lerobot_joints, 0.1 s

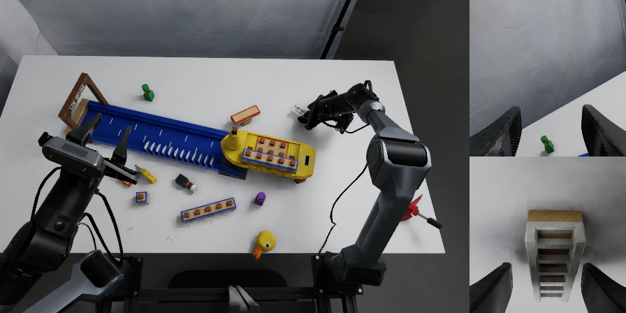R joints 10 129 -89 35 45 97, 491 -266 27, 31 39 -87, -78 62 -1, 53. L joints -46 40 -50 51 36 -26, 242 212 391, 96 -26 -15, -29 -87 -39, 47. Camera -6 2 851, 38 -2 -92, -1 -100 2
{"right_j1.pos": 9.9, "right_j2.pos": 128.9, "right_j3.pos": -88.7, "right_j4.pos": 35.0, "right_j5.pos": 44.5, "right_j6.pos": 97.3, "right_grip.pos": 53, "left_j1.pos": -45.7, "left_j2.pos": 39.7, "left_j3.pos": -49.6, "left_j4.pos": 50.8, "left_j5.pos": 35.8, "left_j6.pos": -26.3, "left_grip.pos": 47}

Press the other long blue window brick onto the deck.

{"right_j1.pos": 8.5, "right_j2.pos": 125.1, "right_j3.pos": -87.7, "right_j4.pos": 33.3, "right_j5.pos": 48.3, "right_j6.pos": 98.2, "right_grip.pos": 54, "left_j1.pos": -45.8, "left_j2.pos": 39.7, "left_j3.pos": -49.9, "left_j4.pos": 50.9, "left_j5.pos": 36.0, "left_j6.pos": -26.4, "left_grip.pos": 47}
